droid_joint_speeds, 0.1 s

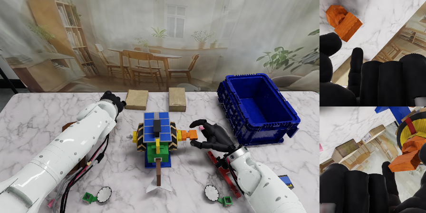R joints -77 -66 66 -56 -35 -40 -20, 507 -140 102, 6 98 -17, -99 5 -10, 50, tips -30 -125 202, -16 -185 199, -30 -137 94, -13 -136 82, 2 -128 80. L joints 53 -71 -47 -61 93 1 -26, 629 188 75, 4 20 -98, 100 3 5, 27, tips -33 149 185, -22 173 181, -29 139 86, -18 136 76, 1 130 70. Camera 86 -10 715, 68 0 -73, -1 -100 0

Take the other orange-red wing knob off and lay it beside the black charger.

[-0.02, 0.01, 0.00, -0.03, 0.01, 0.02, 0.00, 0.54, 0.000, 0.000, 0.000, 0.000, 0.000, 0.000, 0.000, 0.000, 0.000, 0.000, 0.000, 0.000, 0.000, 0.000, 0.000, 0.00, 0.00, 0.00, 0.00, 0.00, 0.00, 0.00, 0.68, 0.000, 0.000, 0.000, 0.000, 0.000, 0.000, 0.000, 0.000, 0.000, 0.000, 0.000, 0.000, 0.000, 0.000, 0.000]
